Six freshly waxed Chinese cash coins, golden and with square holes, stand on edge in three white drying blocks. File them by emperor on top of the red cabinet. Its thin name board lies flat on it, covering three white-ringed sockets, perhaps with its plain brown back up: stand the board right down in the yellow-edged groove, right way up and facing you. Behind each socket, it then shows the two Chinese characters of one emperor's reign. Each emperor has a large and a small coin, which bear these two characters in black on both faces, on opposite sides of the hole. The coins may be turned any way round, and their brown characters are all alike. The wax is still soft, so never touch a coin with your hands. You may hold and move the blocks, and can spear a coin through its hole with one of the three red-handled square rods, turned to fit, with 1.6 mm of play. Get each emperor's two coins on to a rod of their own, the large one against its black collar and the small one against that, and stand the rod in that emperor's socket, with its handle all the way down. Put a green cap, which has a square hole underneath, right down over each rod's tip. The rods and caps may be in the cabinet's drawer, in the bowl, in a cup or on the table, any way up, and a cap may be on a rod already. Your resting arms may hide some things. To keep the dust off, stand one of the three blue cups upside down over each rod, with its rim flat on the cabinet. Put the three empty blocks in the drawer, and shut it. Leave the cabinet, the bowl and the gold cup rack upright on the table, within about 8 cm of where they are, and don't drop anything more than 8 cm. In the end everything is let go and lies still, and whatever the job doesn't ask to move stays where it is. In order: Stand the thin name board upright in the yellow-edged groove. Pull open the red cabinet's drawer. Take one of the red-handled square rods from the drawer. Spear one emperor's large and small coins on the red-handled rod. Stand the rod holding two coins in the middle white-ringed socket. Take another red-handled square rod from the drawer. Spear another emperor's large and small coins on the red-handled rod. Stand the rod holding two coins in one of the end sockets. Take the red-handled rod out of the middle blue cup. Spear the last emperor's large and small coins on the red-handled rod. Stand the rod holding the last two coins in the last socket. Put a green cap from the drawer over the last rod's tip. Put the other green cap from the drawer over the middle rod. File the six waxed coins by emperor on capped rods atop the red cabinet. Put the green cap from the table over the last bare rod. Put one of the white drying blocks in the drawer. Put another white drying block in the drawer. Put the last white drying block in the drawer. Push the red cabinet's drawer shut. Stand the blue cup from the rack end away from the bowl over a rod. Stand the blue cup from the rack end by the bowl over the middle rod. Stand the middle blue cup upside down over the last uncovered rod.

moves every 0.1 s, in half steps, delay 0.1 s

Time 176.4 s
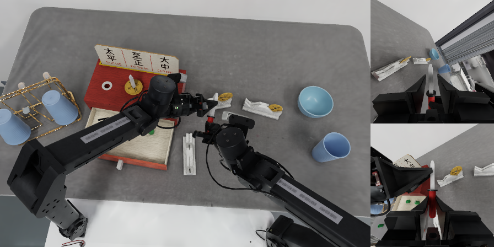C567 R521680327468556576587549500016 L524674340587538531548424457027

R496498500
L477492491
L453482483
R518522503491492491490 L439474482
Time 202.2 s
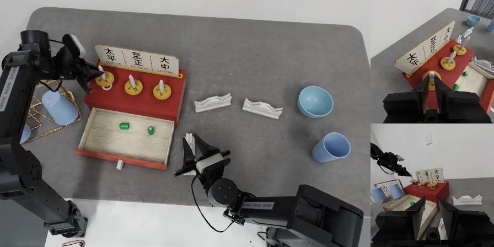C567 R506681316456502590588521543032 L439676366560568542558499418010

L496512500
L496512498
L496514500
L498510500
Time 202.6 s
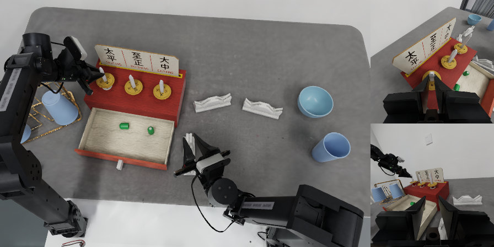C567 R506681316456502590588521543032 L439679366560568542558499418010

L498512500
L498514500
L498512498
L498508498
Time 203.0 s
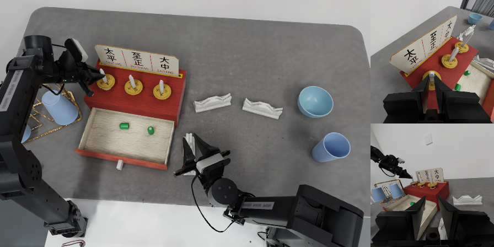C567 R506681316456502590588521543032 L439680366560568542558500419010

L498506500
L498506500
L498506498
L498506498
L498506500
L498504500
L498504500
L498504498
L498504500
L498504500
L498504500
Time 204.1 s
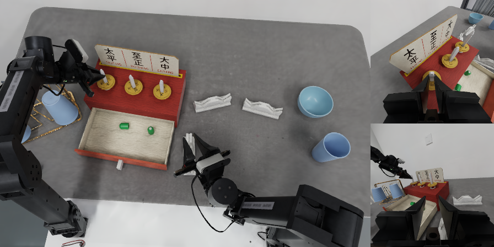C567 R506681316456502590588521543032 L439681366559568543558500419012

L498504500
L498504498
hold
L498502498498500502521
L500502498498500502521
L500500500500500500515
L502492502
L502492502
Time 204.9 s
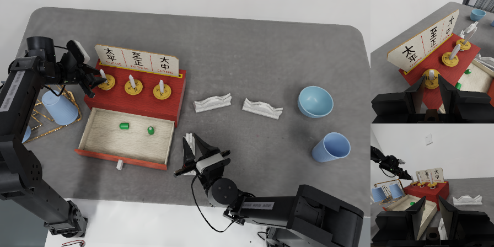C567 R506681316456502590588521543032 L439682366558570542559500419029

L502494500
L502496500
hold
hold
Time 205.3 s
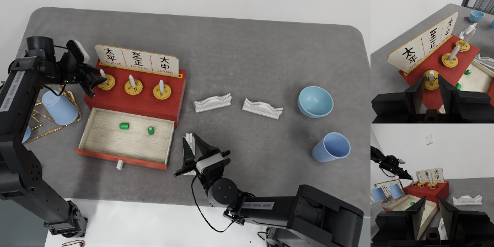C567 R506681316456502590588521543032 L439681366559569542558500419029

L483478487
L466460474
L472460458498500502510
L491474447496500504510
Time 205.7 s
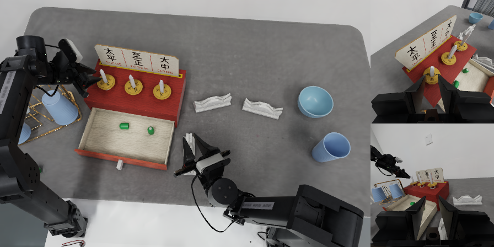C567 R506681316456502590588521543032 L434676362558569543560500420033

L514492437494498508505
L522506433491494509500
L530518438493492510500
L531526446496490508500
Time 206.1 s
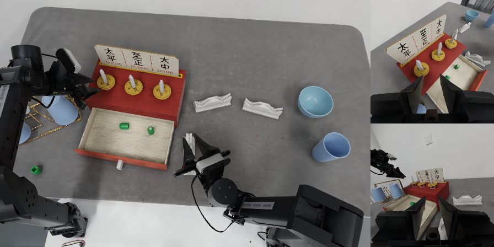C567 R506681316456502590588521543032 L439676348554573541561499421038

L533532454498490506500
L533534458500490504500
L531536458502488502500
L529534456502488500500
